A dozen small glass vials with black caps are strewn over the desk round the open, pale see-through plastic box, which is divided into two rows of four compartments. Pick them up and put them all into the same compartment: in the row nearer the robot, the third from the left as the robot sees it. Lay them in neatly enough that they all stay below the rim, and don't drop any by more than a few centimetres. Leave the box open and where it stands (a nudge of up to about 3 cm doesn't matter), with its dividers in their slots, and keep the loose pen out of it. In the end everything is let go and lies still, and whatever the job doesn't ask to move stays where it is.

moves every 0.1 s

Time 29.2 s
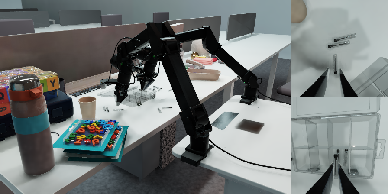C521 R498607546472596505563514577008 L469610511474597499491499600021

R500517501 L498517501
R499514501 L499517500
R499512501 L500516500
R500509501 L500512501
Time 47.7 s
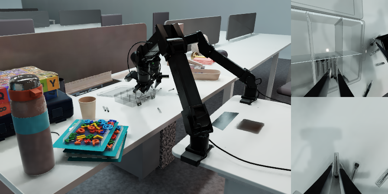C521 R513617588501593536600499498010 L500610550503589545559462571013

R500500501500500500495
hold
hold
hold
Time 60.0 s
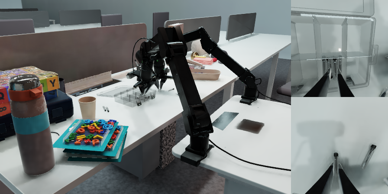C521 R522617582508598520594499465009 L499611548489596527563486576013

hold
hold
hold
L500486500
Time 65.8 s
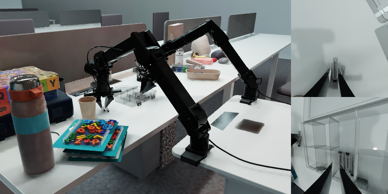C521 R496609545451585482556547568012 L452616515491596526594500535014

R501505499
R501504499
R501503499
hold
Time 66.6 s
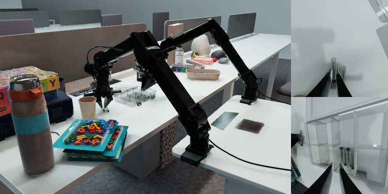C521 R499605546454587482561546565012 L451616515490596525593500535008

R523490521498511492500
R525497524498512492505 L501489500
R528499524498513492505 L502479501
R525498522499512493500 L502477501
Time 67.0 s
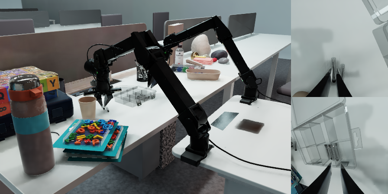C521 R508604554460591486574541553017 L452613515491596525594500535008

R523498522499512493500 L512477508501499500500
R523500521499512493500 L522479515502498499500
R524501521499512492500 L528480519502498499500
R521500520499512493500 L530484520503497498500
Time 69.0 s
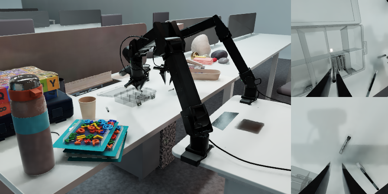C521 R532607576496600506595505470022 L494603545505589545568464564008

R513501509505521491500 L512494511507491492500
R510501506504514493500 L507495507505494495500
R510501505504512494500 L505495507504496496500
R510501506505512495500 L506495506504496497500
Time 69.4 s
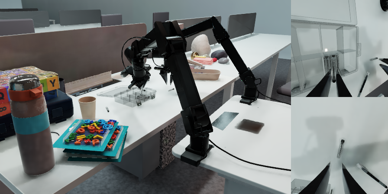C521 R534608578504599511588502453022 L496603547507587548561458567008

R511501506505513494500 L508496507504497496500
R510501506505513494500 L507496507503498497500
R510501506505513494500 L506497507503498498500
R511501506506513494500 L506498507503498499500
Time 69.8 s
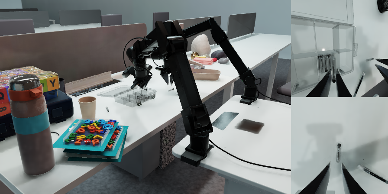C521 R536609579510598514580500440022 L499603549509586551557454568008

R509500505504508495500 L505498505
R507499503503504497500 L502497503
R506499502502501498500 L499496501
R505499502 L499496501
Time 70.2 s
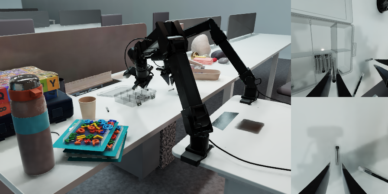C521 R537610580513598515577500436022 L500604549509586551557454568008

R504497503 L499496501
R504497503 L499497501
R504497502 L499498501
R503498501
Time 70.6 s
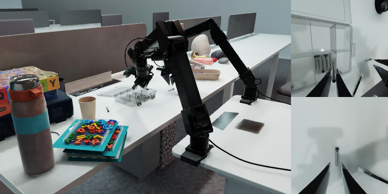C521 R537609580514598517577500436022 L500603550508585552557453568008

R502498500
hold
hold
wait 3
R500506501 L501504500
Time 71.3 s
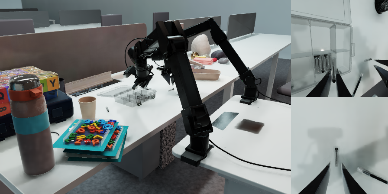C521 R538609580514598517577500436022 L500603550509585552557453567008

R500512501 L502509500
R500516502 L502512500
R499517502 L502513500
R499516502 L501513501
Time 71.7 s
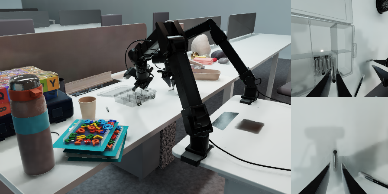C521 R538614580514598517576500436022 L500605550508584553557452567008

R498514502 L501513500
R498511502 L501512500
R499509502 L501510499
R499507501499500500492 L501508499499500499506
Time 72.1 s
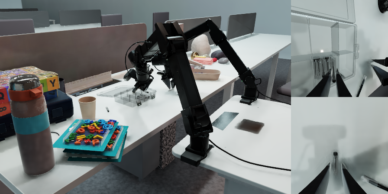C521 R538616580514598517576500435020 L500607550508584553557452567009

R499505501499500499492 L501507499498500499506
R499504501499500499495 L501506499
R500503500 L501506498
R500503500 L501505498
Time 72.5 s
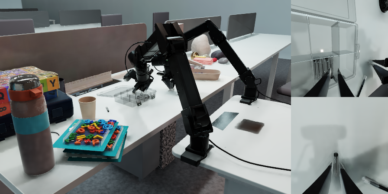C521 R538617581515598517576500435014 L500608550509585553557452567013

R500503500 L501504499
R500502499499500500492 L501503499
R499501499500500501492 L501502499
hold
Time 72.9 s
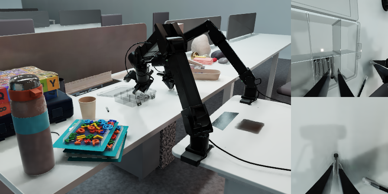C521 R538617581515598516576499435008 L500609550509585552556453568013

hold
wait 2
L499488499
L498475498
R500488499499499500500 L487474490501501501500
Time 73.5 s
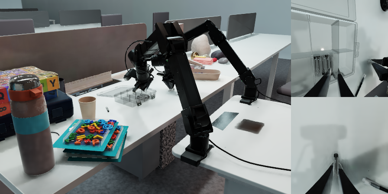C521 R538617581514598516576500435008 L500605549509585551556453568013

R500477498499498500500 L476479481501501502500
R500477499 L478490482
R491477492499493500500 L479496481499503502500
R483478485498488501500 L479498479499505503500
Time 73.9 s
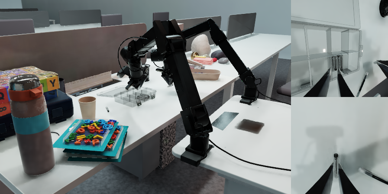C521 R535609579512598516580500439008 L492602543508586550558455568013

R484483484498488500500 L481497481500505502500
R484489482498487499500 L477497480499505503505
R480492480498486499500 L478498480499506504505
R481492480498487500500 L482498483500506504500
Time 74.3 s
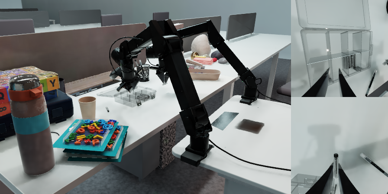C521 R527605571508599515588500453008 L483602535506587548563459566017

R480493479498486501500 L480500483499507505500
R478494479498484501500 L479500481498508505500
R483496484499487500500 L485499487499506504500
R485497484499485500500 L485502486498507505500
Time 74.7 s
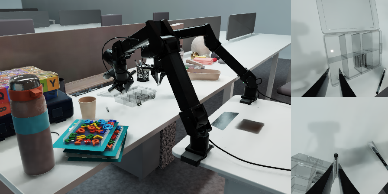C521 R519604564503599514595501470008 L476602529504588546569464562017

R483496484499483501500 L484503485497509506500
R480496482499479502500 L482504484495511508500
R481497481499478502500 L479504483495511508500
R483498485500478502500 L483503485495511508500
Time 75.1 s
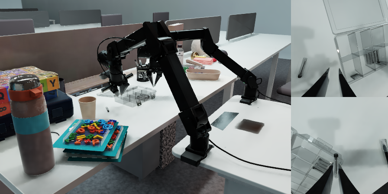C521 R512603557497599512600504494008 L470604524502591541579473555017

R485498487500478502500 L485503486495512508500
R486498489501477503500 L487502487495512508500
R487498489501477503500 L488503488495511508500
R486498491501477504500 L489503489495511507500
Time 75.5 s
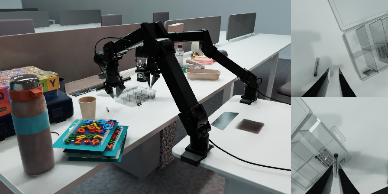C521 R507603553491599510597507521008 L465605520498593536588484545017

R486498491502478505500 L489502491495511507500
R487499493502478505500 L490502491495510506500
R488495493502478505500 L491502491495510506500
R488492494503478506500 L492502491496509505500
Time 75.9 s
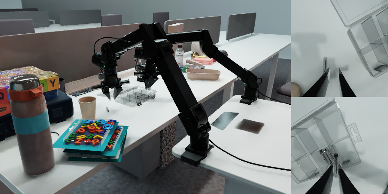C521 R504605550485599508588510546008 L462606517495595531593494535017

R489492494503479506500 L492502492496508504500
R489494494503481506500 L492501493497506503500
R489493495503483506500 L493502493497505503500
R491493497503486506500 L494501494498504502500
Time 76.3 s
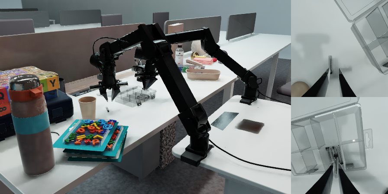C521 R501605548479598507575512565008 L459607515493596528596499529017

R491493496503487505500 L495502495498503501500
R490494496503486505500 L495503495
R491495496502488505500 L495503495
R494494498501493504500 L496501496
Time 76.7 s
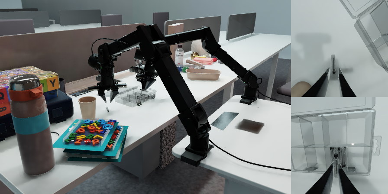C521 R499606547475597506564512576008 L458608513493596527596499527017

R495492500501497503500 L498499498
R496491501501499503500
R497492501
R497493500
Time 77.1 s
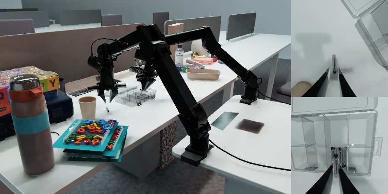C521 R499606547474596506563512577008 L457608513493596527596500527017

R496492500
R497494500
R498496501
R499498501
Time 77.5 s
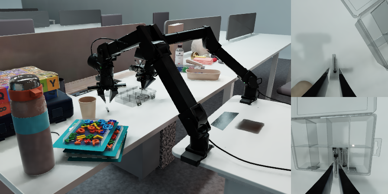C521 R498604547473596506563513577008 L457608513493596527596500527017

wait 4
R500504500 L500507501
R499508500 L499513502
R499511500 L499517502
R499512500 L499516502
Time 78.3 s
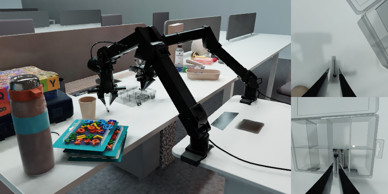C521 R498606547471596506562514577008 L457612513493596526596499527017

R500513500 L499513502
R500513500 L499511502
R501511500 L500509501
R501510501 L500507501
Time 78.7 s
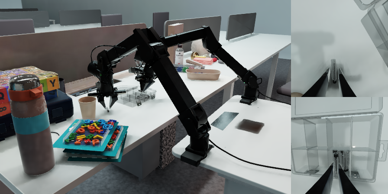C521 R497608546471595506562514577008 L457616513493596527596500527017

R502509501500500498506 L500503501
R501507501500500499506
R501507500
R502506500
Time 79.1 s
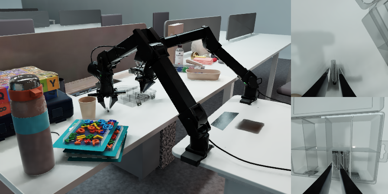C521 R497609547471595506562514577013 L457616514493596527596500527017

R502505500
R501505500
R501503500 L501501500500500501488
R501503500 L501500500500500501488
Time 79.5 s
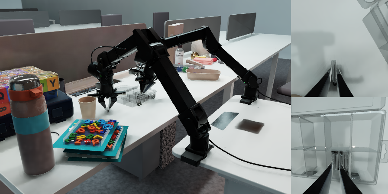C521 R498610547472596506562514577013 L456617514492596527596500527010

L501499500500500500495
hold
hold
hold
R500487500
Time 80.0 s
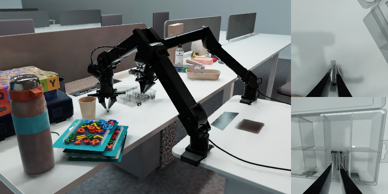C521 R498609547472596506562514577013 L456617513492596527596500527008

R501473500
R514461506500500500510 L501487500
R527458511501499499510 L501474501
R534464514501499500514 L508470510501499501500
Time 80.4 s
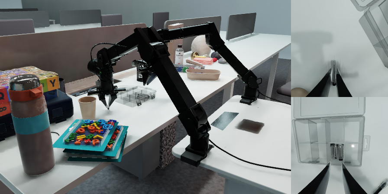C521 R503597549472596506562513577024 L457611513494596526596499527008

R533473515501498501509 L517475518
R532481515502498501505 L524482521500498501500
R518487509 L514489513
R519488509502498503508 L512491514500495501500
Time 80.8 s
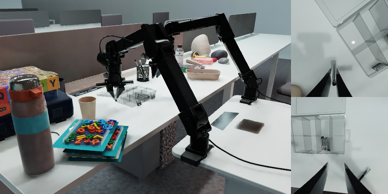C521 R514591554471596508561512578033 L466606520494596526596499527008

R526491512502497502508 L516492518500494501500
R533487516502497503505 L524491524500494501500
R518489511502498503500 L517493518501496501500
R519492510502498503509 L512494515501494502500
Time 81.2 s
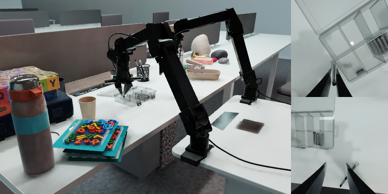C521 R524588559469595509559511580041 L474604527493597525595498532008

R526494511503497502509 L513494516501491502500
R531491514503497503505 L518494521501491502500
R529491516504496504500 L522494524501490501500
R531494516505495504500 L521496523500488501500
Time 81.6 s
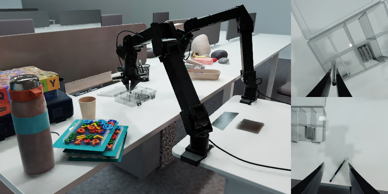C521 R537586564467594512556510582048 L482602534490596525591498541008

R520495511504496503500 L512500514499490501500
R517495509504495503500 L512502512499489500500
R520497510505495503500 L512501514500487500500
R524497512506495503500 L513501515500485501500
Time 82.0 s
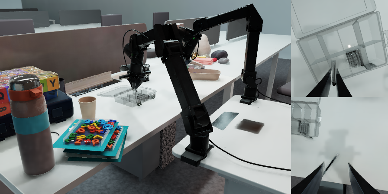C521 R545586568464592515552507585048 L488602540488597523585498553008

R520497512506495504500 L515502516500485501500
R516498510506495504500 L511502513500485501500
R514498508505495503500 L508502511500485501500
R512498507505495503500 L506502509500486502500
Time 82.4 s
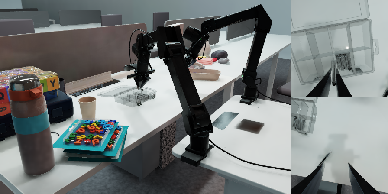C521 R552585572459590518547503588048 L494602544485597520575498566008

R511498507505496503500 L506502508500488502500
R506498504504497502500 L502502505500492502500
R504498504503498502500 L500501505500493502500
R505499504502498501500 L500501505500494502500
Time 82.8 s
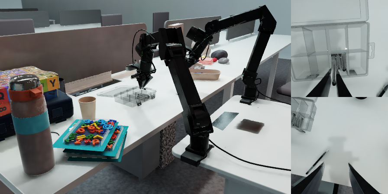C521 R555585573457588520544501590048 L496602546483597519568498573008

R506499504 L502502505500494502500
R505500503502499501500 L503503506500496502500
R505501502 L502503506500497502500
R505501503 L501503506500497502500
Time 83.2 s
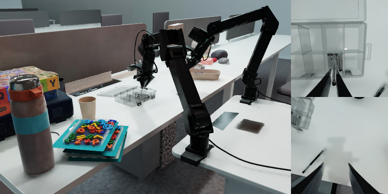C521 R558586574457588521543499590048 L498603548482597518566498575008

R503499503 L499502504500497502500
L498502502
L496502501
L496501501
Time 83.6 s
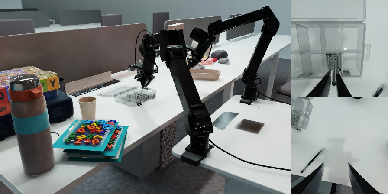C521 R559586575457587522543499590048 L499603549482597518565498576008

L496501501
L496501501
L497501501
L498501502
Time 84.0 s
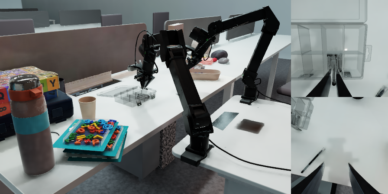C521 R559586575456587522543499590048 L498603549481597517564499577008

hold
hold
hold
hold
L501503500
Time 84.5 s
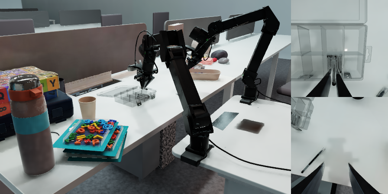C521 R559586575456587521543499590048 L498603549480596517564499577008

L501508500
L502510500
L501508501
L501507501
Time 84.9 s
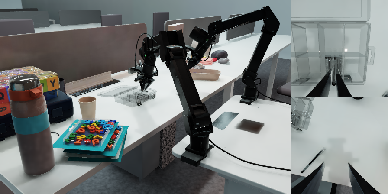C521 R559586575456587521543499590048 L498607549480596517564499577008

L501507500
L501505500
L501503500
L500502500500501500505
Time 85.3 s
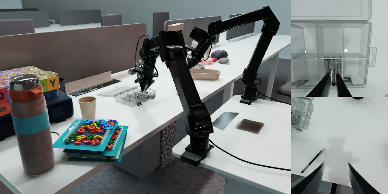C521 R559586575456587521543499590048 L498608549480596518564499577009

L500502499499501500505
L501502499
L501501498
L501501498
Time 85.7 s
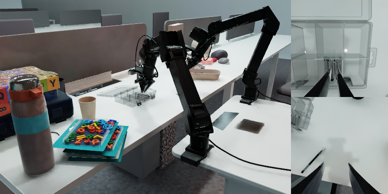C521 R559586575456587521543499590048 L498608550480596518564499577012

L501501498
hold
hold
L502489498500500500506
L503478496500500500506
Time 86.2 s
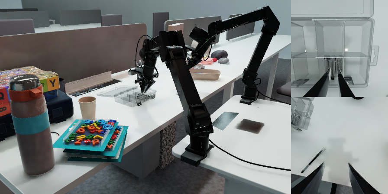C521 R559586575456587521543499590048 L499608548481597516564500577016

L507471494501500500518
L509469492502499501515
L510474491502499502523
L509480490502499502516
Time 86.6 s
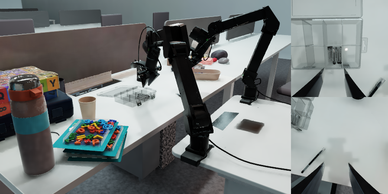C521 R559586575456587521543499590048 L502598545479596518565500576041

L506483492503499502512
L504483495503499502505
L504484497504499502500
L504486496503499502500
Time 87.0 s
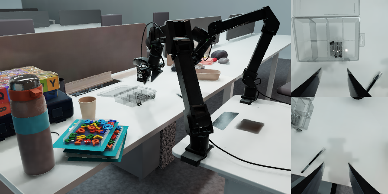C521 R559586575456587521543499590048 L504593543477595519565500576049

L504487497503499503500
L503488498503499503500
L504488498503499502500
L503487497503498501500
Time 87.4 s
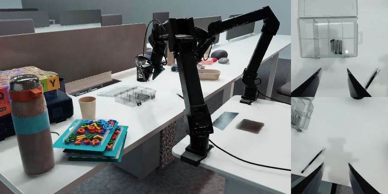C521 R559586575456587521543499590048 L506589541475594521565500576049

L501490498
L500494499
L499498500
hold
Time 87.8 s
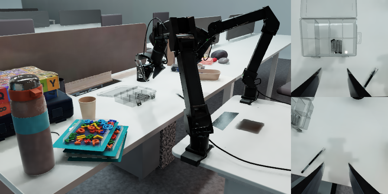C521 R559586575456587521543499590048 L506588541474594522564500576049

L500498500
hold
hold
hold
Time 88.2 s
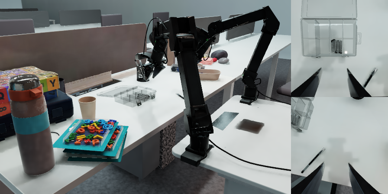C521 R559586575456587521543499590048 L506588541474594522564499577049

hold
hold
hold
hold
